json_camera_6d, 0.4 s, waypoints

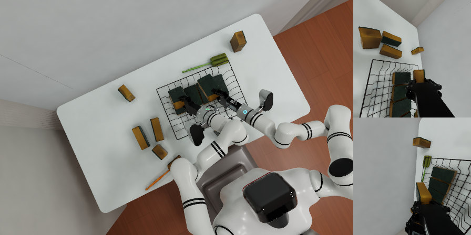R 162 -99 1035, -64 -51 57, 29 54 79, 27. L 24 -66 1047, -54 -37 76, -29 -76 -58, 27. Camera 1225, 0 -8 -100
{"right": {"position": [0.162, -0.099, 1.035], "rotation": [0.709, -0.676, 0.199, 0.288, 0.536, 0.794], "gripper": 0.027}, "left": {"position": [0.024, -0.066, 1.047], "rotation": [-0.789, 0.535, -0.303, -0.294, -0.761, -0.579], "gripper": 0.027}}

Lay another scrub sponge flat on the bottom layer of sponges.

{"right": {"position": [0.163, -0.102, 1.059], "rotation": [0.734, -0.645, 0.211, 0.233, 0.531, 0.814], "gripper": 0.021}, "left": {"position": [0.022, -0.066, 1.046], "rotation": [-0.784, 0.538, -0.310, -0.290, -0.759, -0.583], "gripper": 0.020}}
